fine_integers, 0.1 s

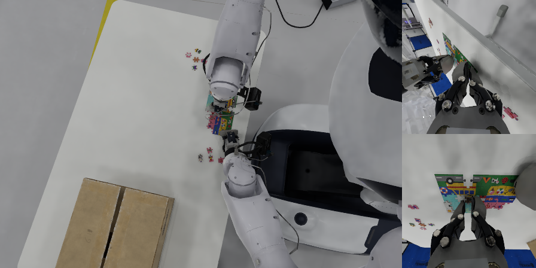R 304 -131 14, 1 -2 -100, 5 100 -2, 12. L 260 -45 11, 19 -75 -64, -15 62 -77, 0. Camera 310 204 968, 4 -23 -97, -99 -16 0
30391,-13106,1432,730,31305,-314,1229,26030,-4482,1109,-3299,27293,-12797,0

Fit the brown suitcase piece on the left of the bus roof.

30393,-13106,1433,724,31306,-307,2636,25829,-4017,623,-3378,27407,-12605,0
